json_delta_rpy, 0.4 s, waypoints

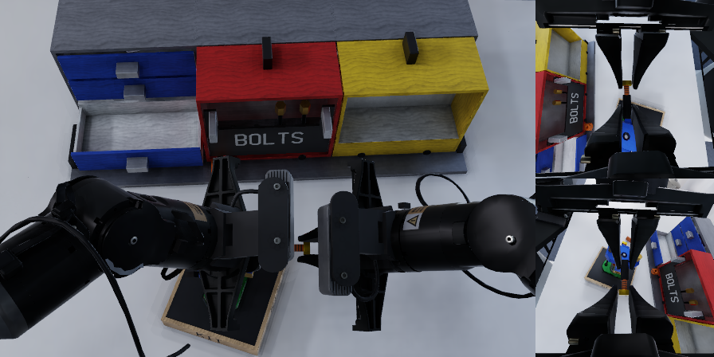R 220 -27 191, 22 68 -70, 95 2 31, 14. L 218 22 194, 25 -53 -81, -96 -1 -29, 11. Camera -9 17 755, 48 0 -88, 1 -100 0

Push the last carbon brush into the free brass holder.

{"right": {"position": {"x": -0.5, "y": 0.3, "z": -1.2}, "rotation": {"roll": 0.1, "pitch": 0.4, "yaw": -0.1}, "grip": 0.09}, "left": {"position": {"x": -0.5, "y": -0.3, "z": 0.2}, "rotation": {"roll": 0.1, "pitch": 0.2, "yaw": 0.1}, "grip": 0.25}}
